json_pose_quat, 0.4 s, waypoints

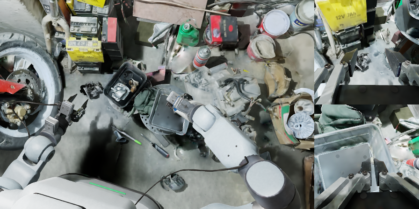R 467 -156 309, 25 42 -87, 95 -26 15, 7. L 367 209 278, 79 -12 -61, -14 -99 2, 51. Camera 256 -147 1624, 13 3 -99, 29 -96 0
{"right": {"position": [0.467, -0.156, 0.309], "rotation": [0.089, -0.759, -0.600, -0.238], "gripper": 0.007}, "left": {"position": [0.367, 0.209, 0.278], "rotation": [0.038, 0.894, -0.059, 0.442], "gripper": 0.051}}

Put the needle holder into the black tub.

{"right": {"position": [0.477, -0.109, 0.354], "rotation": [0.089, -0.870, -0.457, -0.166], "gripper": 0.000}, "left": {"rotation": [0.038, 0.894, -0.060, 0.443], "gripper": 0.050}}
